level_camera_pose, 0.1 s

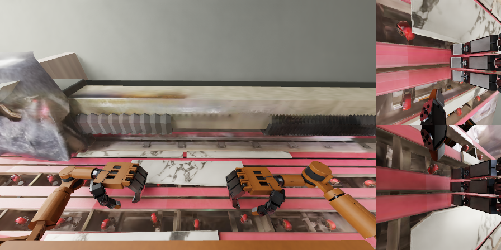R 279 668 216, 7 94 -32, 64 -29 -71, 49, tips -131 -51 133, -149 -107 131, -127 -136 130, -104 -161 117. L -293 671 243, -11 95 -28, 72 28 64, 49, tips -132 58 130, -143 115 128, -117 140 127, -93 165 116. Base. Camera 716, 0 63 77, 100 -1 0
R570667304507594468564471429049t500500500i500500500m500500500r500500500 L427668311489595472572528564049t500500500i500500500m500500500r500500500 B500500500

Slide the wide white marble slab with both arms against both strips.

R570669304507594468564471429049r499499500 L427670311489595472572528564048i501500500m499501500
